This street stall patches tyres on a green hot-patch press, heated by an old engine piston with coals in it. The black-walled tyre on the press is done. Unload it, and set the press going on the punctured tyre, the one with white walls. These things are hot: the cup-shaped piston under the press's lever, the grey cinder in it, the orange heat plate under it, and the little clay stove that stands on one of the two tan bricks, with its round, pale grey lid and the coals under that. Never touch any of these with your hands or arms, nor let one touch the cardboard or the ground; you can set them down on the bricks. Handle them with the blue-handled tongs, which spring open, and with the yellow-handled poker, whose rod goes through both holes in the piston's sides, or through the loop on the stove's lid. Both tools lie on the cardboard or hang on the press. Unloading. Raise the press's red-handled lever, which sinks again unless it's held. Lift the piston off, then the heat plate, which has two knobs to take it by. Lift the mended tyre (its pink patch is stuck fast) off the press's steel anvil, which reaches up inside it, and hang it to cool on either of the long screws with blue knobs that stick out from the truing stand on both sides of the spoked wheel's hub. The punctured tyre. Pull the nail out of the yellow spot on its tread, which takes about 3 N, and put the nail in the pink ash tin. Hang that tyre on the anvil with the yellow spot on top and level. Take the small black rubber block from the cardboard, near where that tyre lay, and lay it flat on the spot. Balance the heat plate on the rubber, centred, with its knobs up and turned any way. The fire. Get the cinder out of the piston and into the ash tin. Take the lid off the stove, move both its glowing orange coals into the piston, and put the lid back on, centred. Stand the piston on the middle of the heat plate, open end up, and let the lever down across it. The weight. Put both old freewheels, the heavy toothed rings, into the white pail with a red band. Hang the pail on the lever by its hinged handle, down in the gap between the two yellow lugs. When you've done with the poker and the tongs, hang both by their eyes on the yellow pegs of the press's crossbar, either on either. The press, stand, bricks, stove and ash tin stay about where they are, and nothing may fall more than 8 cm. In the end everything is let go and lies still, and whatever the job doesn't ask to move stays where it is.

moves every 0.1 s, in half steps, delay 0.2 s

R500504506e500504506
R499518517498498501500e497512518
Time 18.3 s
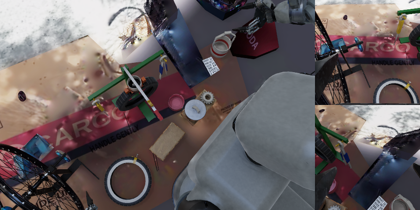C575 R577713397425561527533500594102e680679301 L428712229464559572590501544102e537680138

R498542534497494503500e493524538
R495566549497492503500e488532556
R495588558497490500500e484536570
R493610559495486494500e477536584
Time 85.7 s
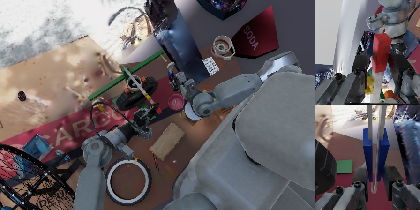C575 R516796370456558568584500555019e631724348 L501731313569533564500589454026e448670182

L498484507
hold
hold
hold
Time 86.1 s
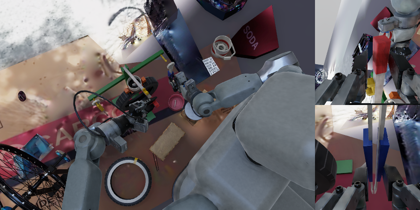C575 R516796370456558568584500555019e631724348 L499723316571534561504585448026e446667185

R492482497500496500490
R485462492500490500490
R470428487499484498490
R460406482499478498490
R452388481498476501490
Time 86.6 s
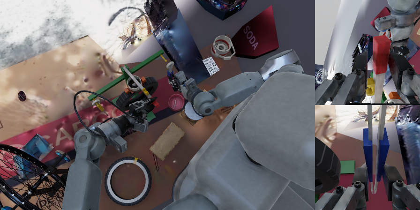C575 R515792369453559565581499559019e632722350 L499723316571534561504585448026e446667185

R453390483498476501490
R450386483498476501490
R453388483498478501490
R453384483500478503490e488480526
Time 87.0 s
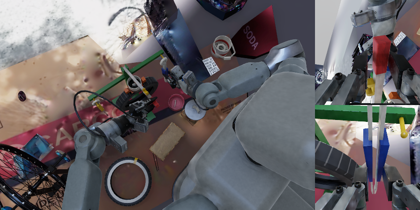C575 R507772365445562556570498572019e632716357 L500723316572534561504585447026e446667185

R454386481500476503490
R455388479498476501490
R455386476500476503490
R455386473500478503490
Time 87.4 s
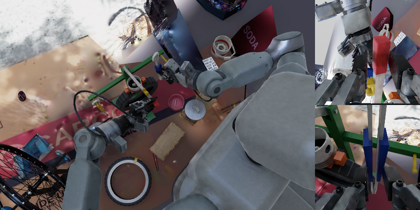C575 R499752360437564544556499583019e629711363 L500723316572534561504585447026e446667185

R458388470501478502490e441456557
R443406481501482504490e429452559
R434428497503484503490
R440468507501492502490
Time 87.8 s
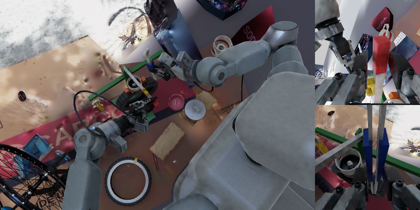C575 R491732353431565532542500591019e620706371 L500723316572534561504585447026e446667185

R452490515e457476524
R465504512e467464526
R472504511
R478504511
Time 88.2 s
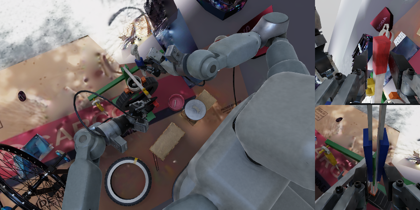C575 R481726353429564529537500593019e609702377 L500723316572534561504585447026e446667185

R480504504e480470517
R484502503e483458523
R488500508
R487502506
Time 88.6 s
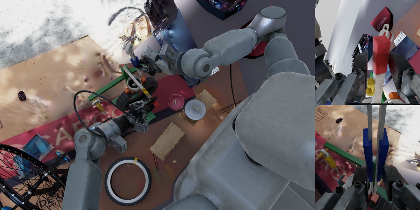C575 R477727355429564529537500593019e606697380 L500723316572534561504585447026e446667185

R488502505e488472513
R487500501e485464516
R490500506
R494500505
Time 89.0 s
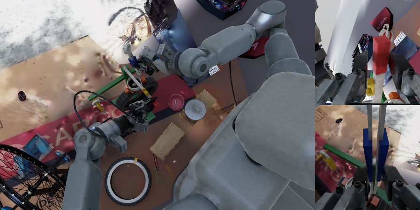C575 R475727355429564529537500593019e604693382 L500723316572534561504585447026e446667185

hold
hold
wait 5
R499500498500500500514
R499500498500500500510
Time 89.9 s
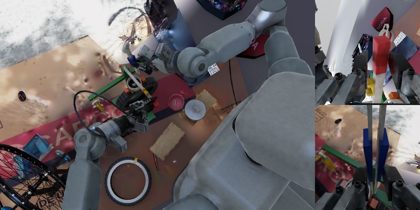C575 R474727356429564529537499593019e603690383 L500723316572534561504585447026e446667185

R499500498500500500506
hold
hold
hold
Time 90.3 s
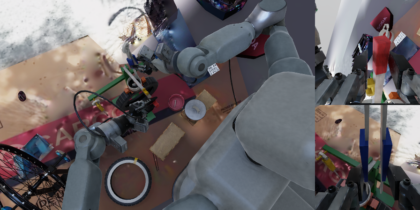C575 R474727356429564529537499593030e603690383 L500723316572534561504585447026e446667185

R493518495
R488536489500502497500
R494542490e480500502
R499534496e493490504
R500526503
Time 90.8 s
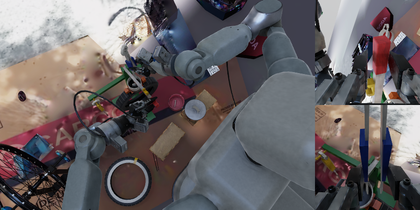C575 R472731355430565529538499592030e600692383 L500723316572534561504585447026e446667185

R501528504
R501520502500500500479
R504512499500500500479
R503502500500500500485e500492503
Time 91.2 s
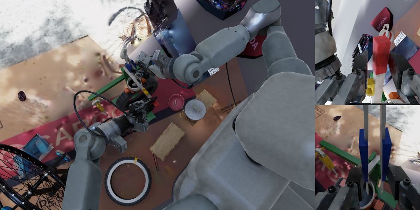C575 R471736355430565530538499592027e600691383 L500723316572534561504585447026e446667185

R503502500500500500490e498492504
R503502500502500499490
R503502500500500497490
R503496500
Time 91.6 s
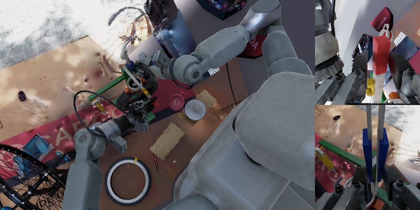C575 R471737355430564530539499592019e600691383 L500723316572534561504585447026e446667185

R502488499
R508486488
R516482476
R521484466e501488504
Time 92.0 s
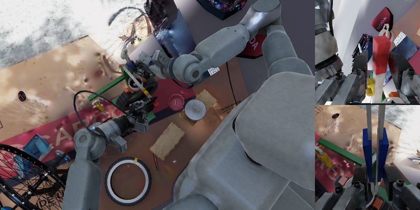C575 R472737355431566530539498592019e599690383 L500723316572534561504585447026e446667185

R522486465e501488504
R533480477
R542472487
R551462498
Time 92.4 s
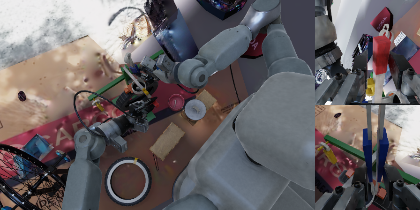C575 R477734349431566530539499592019e600688384 L500723316572534561504585447026e446667185

R554454501
R533468501
R509484498e513482502
R500494500e503488503
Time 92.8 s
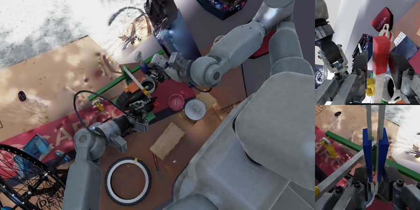C575 R487728349431566530539499592019e607684385 L500723316572534561504585447026e446667185

hold
hold
hold
R505518490497498500490e511502498
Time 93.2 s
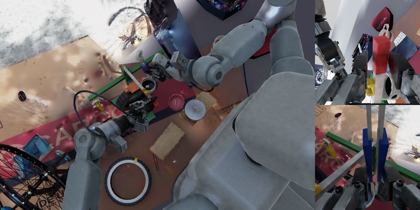C575 R487727349431566530539499592019e609683385 L500723316572534561504585447026e446667185

R519566467490492498490e526508493
R543624433483486493490e540514488
R570660404479482489490e546516483
R588660385475478487490e548514482
R594632389477478489490e545510485
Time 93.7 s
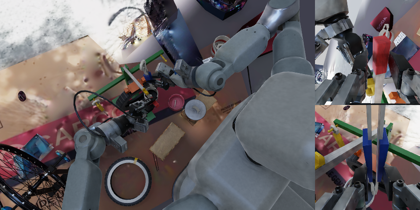C575 R491742339429567520531505595019e614684383 L500723316572534561504585447026e446667185

R569582424485486492490e530504489
R535538467493496495490e512504495
R508510493
hold
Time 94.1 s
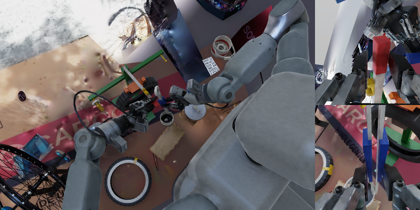C575 R505763321431573502520516597019e621686381 L500723316572534561504585447026e446667185

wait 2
R500508497500498500490e498500501
R495526488505490503490e487504503
R492552475509480508490e473510505
R498574459514470509490e460514506
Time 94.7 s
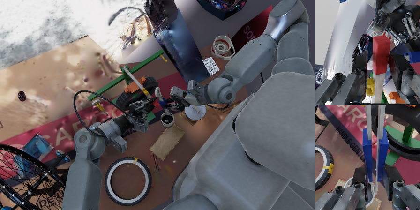C575 R505765320431572501519516597019e620687381 L500723316572534561504585447026e446667185

R515590444518462508490e453516507
R531594433517456507490e450514507
R543588431514454507490e454510505
R546572444511460504490e463508503
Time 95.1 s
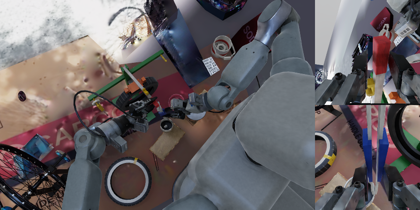C575 R505778310425566491494506600019e612689382 L500723316572534561504585447026e446667185

R536548466508474501490e477504501
R515520487503490500490e490502501
R500502497
R496498498
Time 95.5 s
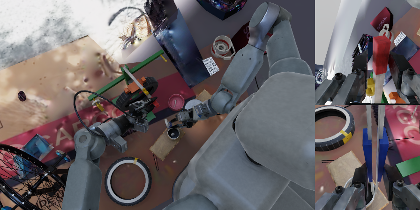C575 R513791301427565478471499596019e606691382 L500723316572534561504585447026e446667185

hold
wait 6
R500508500
R500516500
R503526500
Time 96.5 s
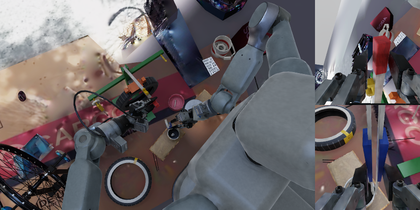C575 R513791300427565478470499595019e605691382 L500723316572534561504585447026e446667185

R504530499
R504520499500500500514
R503508497500500500514
R503502497500500500510
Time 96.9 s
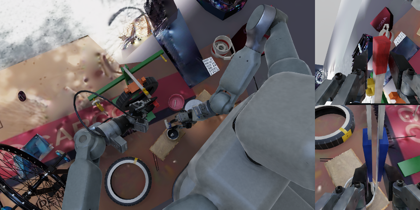C575 R513795301427565478470499595020e604693382 L500723316572534561504585447026e446667185

hold
hold
hold
hold
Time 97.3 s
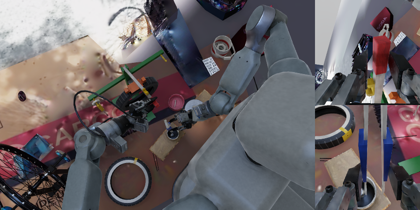C575 R513795300427565478470499595034e604693382 L500723316572534561504585447026e446667185

R501490502
R500478500
R500452500
R500432500
R497452500
R499480498
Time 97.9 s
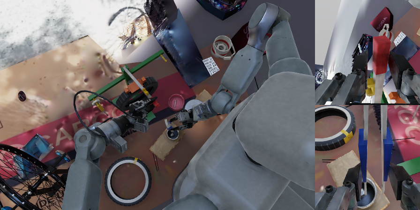C575 R513789300427565478470499595034e606691382 L500723316572534561504585447026e446667185

hold
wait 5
R498500494497498503500e509504498
R497498484492492509500e533514489
R503502476490484516500e559520480
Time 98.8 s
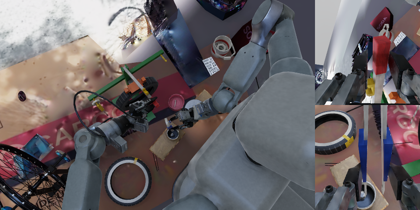C575 R513785300427564477470499595034e609689383 L500723316572534561504585447026e446667185

R521512479493478517500e573518474
R536520487496478511500e568512475
R531522496500486506500e545506482
R514512501e519504491
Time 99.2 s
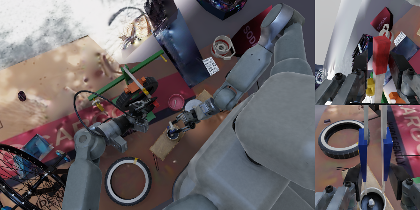C575 R515784294425554463456500590034e618691380 L500723316572534561504585447026e446667185

R503504500
hold
hold
hold
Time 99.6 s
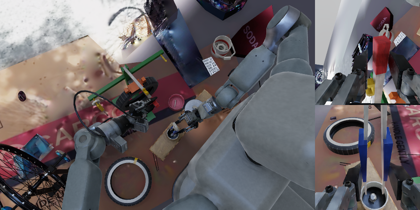C575 R518786294425553460453500588034e623692378 L500723316572534561504585447026e446667185

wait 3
R500510500
R500520500
R500536497498500501500
R500546497
R503548500
R501540502
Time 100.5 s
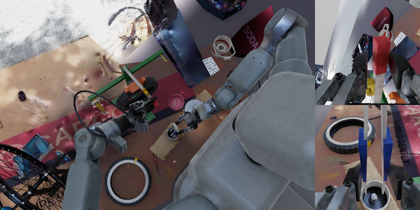C575 R518791294425552459453500588034e622695377 L500723316572534561504585447026e446667185

R502534499
R503534500
R503522500500500500481
R501510502500500500481
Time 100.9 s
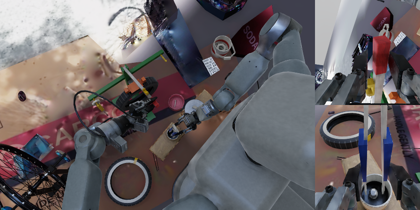C575 R518798294425552460453500588034e619699376 L500723316572534561504585447026e446667185

R500502497500500500486
R500500497499500498489
R500500497499500498489
R502500499500500500489
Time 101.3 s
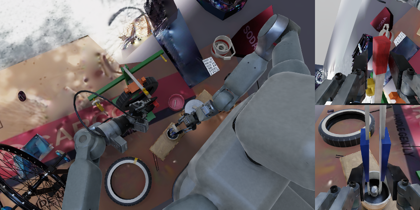C575 R518800294425552460453500588026e618700375 L500723316572534561504585447026e446667185

R502488499
R502476499
R499448498
R499428498
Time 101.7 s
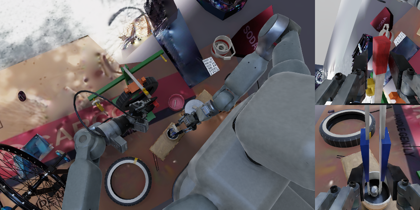C575 R518799294425552460453500588026e619699376 L500723316572534561504585447026e446667185

R497416497
R496416495
R496448495
R496478498
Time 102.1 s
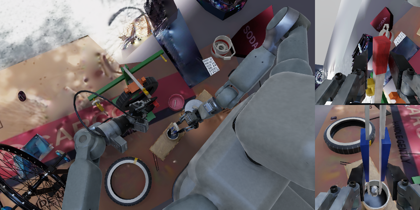C575 R518786294425552460453500588026e624692377 L500723316572534561504585447026e446667185

hold
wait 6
R497500527505500496490e507482505
R495494579511498488490e519450510
R490486594512498487490e524442509
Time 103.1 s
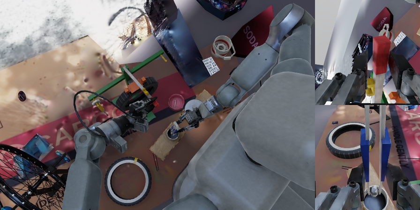C575 R518782294425553460453500588026e626688378 L500723316572534561504585447026e446667185

R485482559509500498490e514468504
R491490514
R499498498
hold
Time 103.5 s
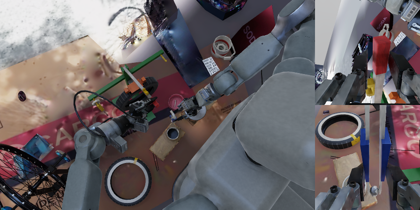C575 R517780307429560462452498588026e629681379 L500723316572534561504585447026e446667185

hold
R499536533506498489490e491504502
R500602615518498469490e473508508
R491632694524504458490e458510513
R484596682521510466490e462508512
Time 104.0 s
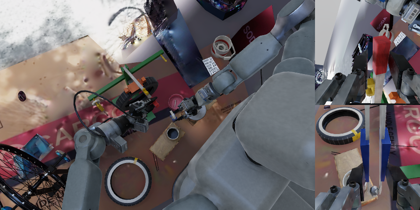C575 R518786311435565462450500587026e628681380 L500723316572534561504585447026e446667185

R485538595511506485490e481504506
R492506521
hold
hold
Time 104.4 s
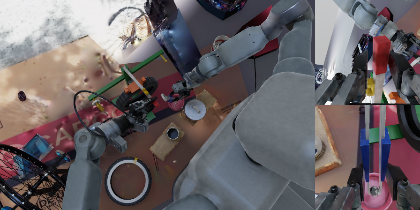C575 R517801337447580472453500588026e622682381 L500723316572534561504585447026e446667185

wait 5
R503508500
R504514502
R507528502
R508540503
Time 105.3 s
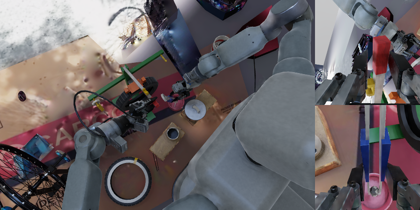C575 R517802338448580472453500588026e622683381 L500723316572534561504585447026e446667185

R514548504
R514548507
R511530504502502499514
R507512502502502499506
